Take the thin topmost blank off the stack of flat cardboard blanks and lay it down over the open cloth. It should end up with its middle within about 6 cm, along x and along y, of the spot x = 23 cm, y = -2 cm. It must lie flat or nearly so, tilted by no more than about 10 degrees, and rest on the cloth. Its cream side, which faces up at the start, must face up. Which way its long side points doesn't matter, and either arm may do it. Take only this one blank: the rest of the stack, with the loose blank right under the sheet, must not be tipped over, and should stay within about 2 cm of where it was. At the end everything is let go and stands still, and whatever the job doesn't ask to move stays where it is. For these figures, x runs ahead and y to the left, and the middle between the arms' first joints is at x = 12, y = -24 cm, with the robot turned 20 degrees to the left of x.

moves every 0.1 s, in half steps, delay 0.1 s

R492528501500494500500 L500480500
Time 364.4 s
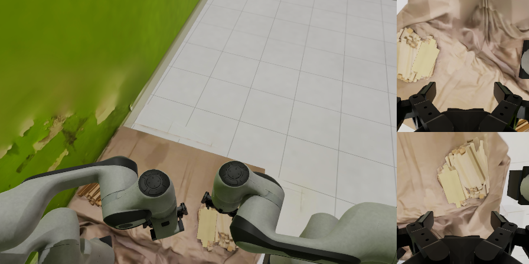C557 R525717303499600498591500458085e633633254 L478717294499600497405498469085e366630260

R482558502501490497500 L500462500
R484550503501494497500 L498468501
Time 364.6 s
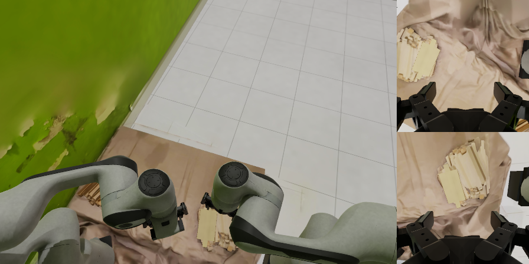C557 R525720303500600498592500461085e632633255 L478715294499600497405498469085e366630260

R485544505502494499500 L497468499
R487544504501492502500 L500462500
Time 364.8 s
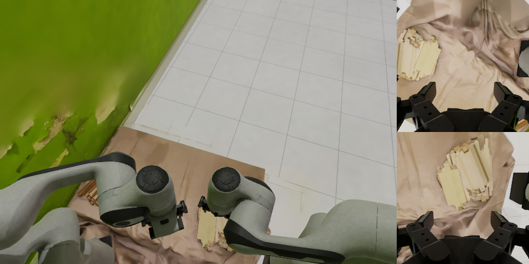C557 R523726303501600499593499463085e628631257 L478711294499600497405498469085e365631260

R486560503500492500500 L500450500
R482568502501492497500 L497448499
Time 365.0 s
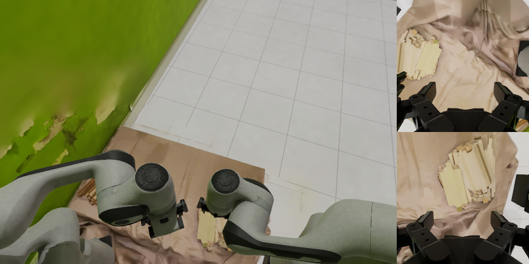C557 R522731303500600499594499466085e626630258 L478706294499600497405498469085e365631260

R480560505502490499500 L497454499
R486556503502492499500 L500456500
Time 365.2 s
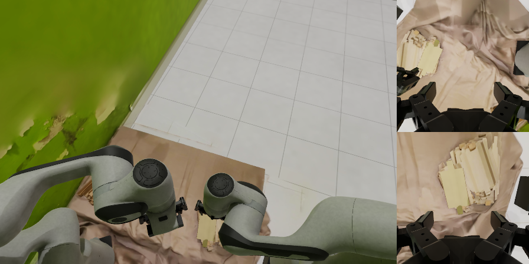C557 R520738303501600499595499469085e620628261 L478701294499600497405498469085e365631260

R489560504500492500500 L497452499
R486562503502490499500 L497452499
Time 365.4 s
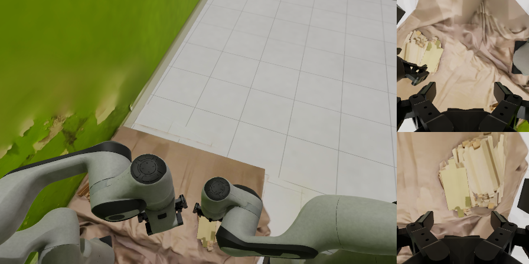C557 R519744304502600500596498471085e615626263 L478697294499600497405498469085e365631260

R486558503502492499500 L499454498
R490562501502492499500 L500454500
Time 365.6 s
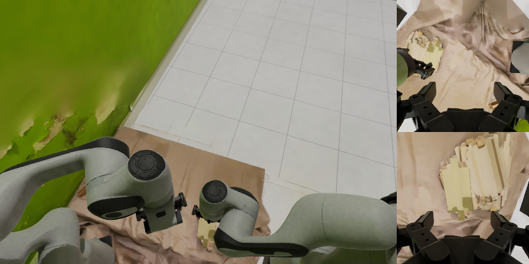C557 R518750304502600500597498475085e610625265 L478691294499600497405498469085e365631260

R491562503500490500500 L500452500
R492560501499492498500 L500454500
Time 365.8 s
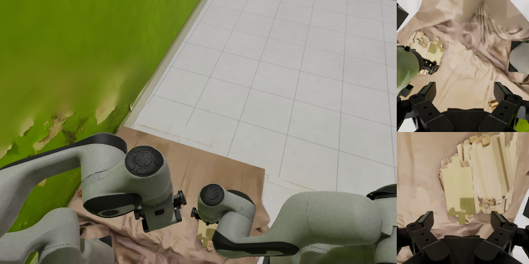C557 R517756304502600500597498478085e604625268 L478687294499600497405498469085e365631260

R492556503501492497500 L500458500
R492544503502492499500 L502468499
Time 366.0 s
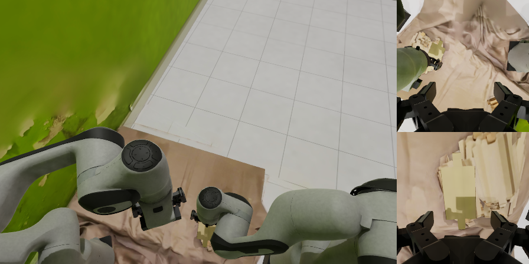C557 R516763304503600500598497481085e597625271 L478682294499600497405498469085e365631260

R494540502 L502470499
R498536501500496500500 L502472499
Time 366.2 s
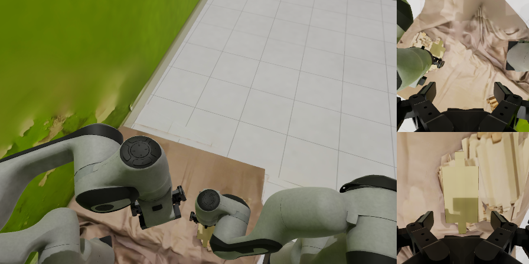C557 R516767304503600501598497483085e593625273 L478679294499600497405498469085e366631260

R496526501 L500480500
R498520501 L502484499
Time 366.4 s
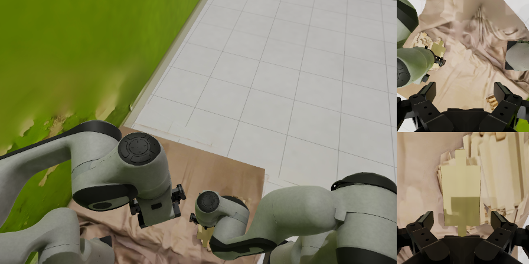C557 R516771304503600501599497484085e589626274 L478676294499600497405498469085e366630260

R498518501 L502486499
R499518503 L502484499
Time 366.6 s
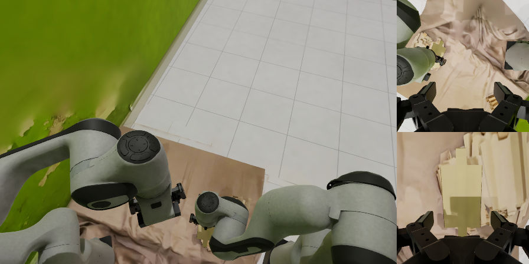C557 R515773304503600501599497484085e587626275 L478674294499600497405498469085e367630260

R499516503 L499484498
R499514503 L499486498
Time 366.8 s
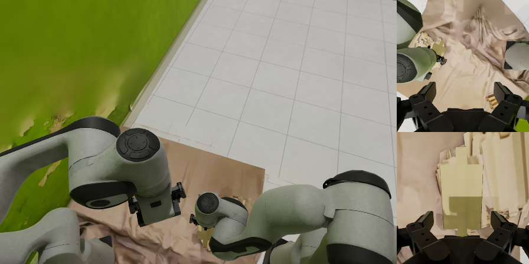C557 R515774304503600501599497485085e585626275 L478673294499600497405498469085e367630260

R499514503 L502486499
R499512503 L502492499
